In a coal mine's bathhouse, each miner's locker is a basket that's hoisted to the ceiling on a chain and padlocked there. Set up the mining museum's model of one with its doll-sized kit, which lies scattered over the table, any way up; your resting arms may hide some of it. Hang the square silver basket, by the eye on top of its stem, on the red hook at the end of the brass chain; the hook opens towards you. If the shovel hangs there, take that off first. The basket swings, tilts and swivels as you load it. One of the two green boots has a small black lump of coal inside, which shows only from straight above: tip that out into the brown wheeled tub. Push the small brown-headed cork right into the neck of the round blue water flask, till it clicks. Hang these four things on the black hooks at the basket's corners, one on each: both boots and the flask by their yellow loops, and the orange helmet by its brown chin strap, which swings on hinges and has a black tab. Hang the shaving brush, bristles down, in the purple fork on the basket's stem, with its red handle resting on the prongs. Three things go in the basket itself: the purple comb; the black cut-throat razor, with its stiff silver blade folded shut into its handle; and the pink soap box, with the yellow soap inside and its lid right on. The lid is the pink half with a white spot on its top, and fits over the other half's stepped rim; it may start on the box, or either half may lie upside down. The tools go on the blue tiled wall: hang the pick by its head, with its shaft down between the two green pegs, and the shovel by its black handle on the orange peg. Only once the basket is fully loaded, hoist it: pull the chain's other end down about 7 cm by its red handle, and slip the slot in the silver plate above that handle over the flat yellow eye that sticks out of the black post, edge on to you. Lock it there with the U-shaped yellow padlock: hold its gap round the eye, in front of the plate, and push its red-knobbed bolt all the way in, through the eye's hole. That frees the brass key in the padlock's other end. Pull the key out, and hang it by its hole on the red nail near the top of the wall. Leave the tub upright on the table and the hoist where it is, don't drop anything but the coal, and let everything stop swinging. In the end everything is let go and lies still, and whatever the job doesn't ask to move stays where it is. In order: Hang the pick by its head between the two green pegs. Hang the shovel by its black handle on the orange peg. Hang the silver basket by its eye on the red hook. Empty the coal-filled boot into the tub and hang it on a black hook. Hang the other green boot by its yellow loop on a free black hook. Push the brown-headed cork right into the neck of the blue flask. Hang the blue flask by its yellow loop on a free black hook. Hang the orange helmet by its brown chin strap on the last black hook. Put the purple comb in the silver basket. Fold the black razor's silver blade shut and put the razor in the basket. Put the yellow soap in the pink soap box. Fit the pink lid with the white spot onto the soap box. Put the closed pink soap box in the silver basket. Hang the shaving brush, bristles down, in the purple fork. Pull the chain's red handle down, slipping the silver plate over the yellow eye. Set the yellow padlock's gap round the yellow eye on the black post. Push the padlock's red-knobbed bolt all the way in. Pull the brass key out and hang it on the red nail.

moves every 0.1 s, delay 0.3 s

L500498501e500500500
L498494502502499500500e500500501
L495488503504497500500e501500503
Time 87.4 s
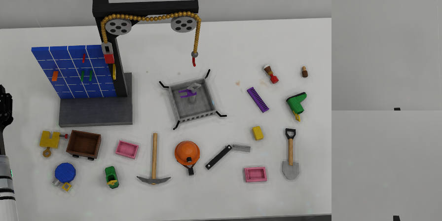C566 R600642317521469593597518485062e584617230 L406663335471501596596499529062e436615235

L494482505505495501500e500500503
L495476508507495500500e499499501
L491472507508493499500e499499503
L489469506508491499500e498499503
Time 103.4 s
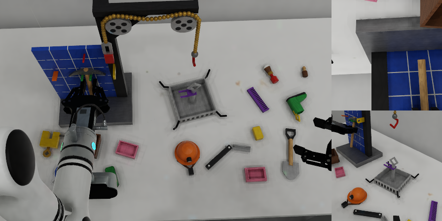C566 R561662310438559552565500576062e629565251 L457669343497534594400499497017e450590278

L500497492
L499498493
L499498493e492502498
L499498492e491503498
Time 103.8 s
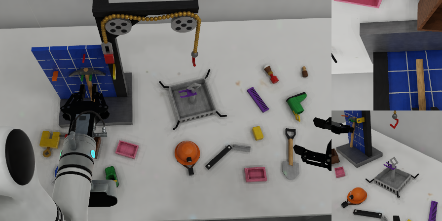C566 R561662310438559552565500576062e629565251 L457667339497534594400499497017e450590278

L498498493
L498498493
L499498493
L499499494
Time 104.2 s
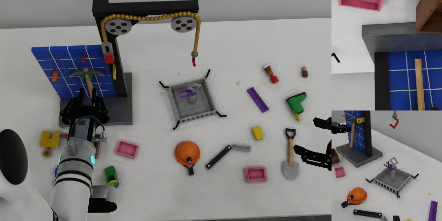C566 R561662310438559552565500576062e629565251 L458666336497533594400499498017e448590277

L500500497
hold
Le495502499
Le495501499
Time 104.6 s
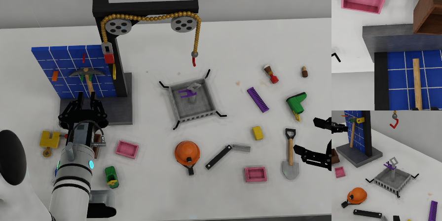C566 R561662310438559552565500576062e629565251 L457666334497533594400499497017e448590277

L498500500
hold
hold
hold
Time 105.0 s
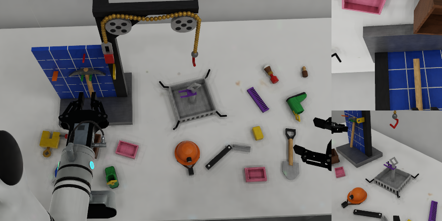C566 R561662310438559552565500576062e629565251 L458666334497533594400499497017e447591277

hold
hold
R500505494501509505460 L500500494497498484500
R499510487503517509460 L500500489494496468500
R497519481500522510471 L496499487492495464500
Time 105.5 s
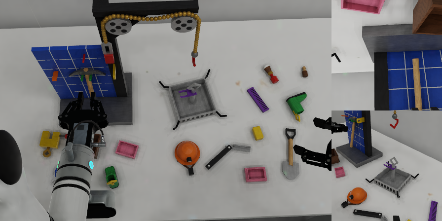C566 R561662310438559552565500576062e629567249 L457665334497533594400499497017e446590277

R497520486499523509490 L494498488491494465500
R498521489498523507500 L494498488490493466500
R499523489497523504500 L495498488489492465500
R499523489496523503500 L496498488487492466500
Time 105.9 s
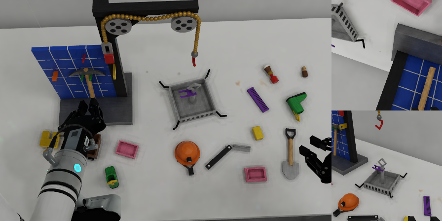C566 R562666306447552567579503561022e628578234 L459666329508540591410542490017e437587277

R498523488495523503500 L495498488486492467500
R498522488495523502500 L495497488485491467500
R497522488495522502500 L494498488484490468500
R497521489494522501500 L495498488483490469500
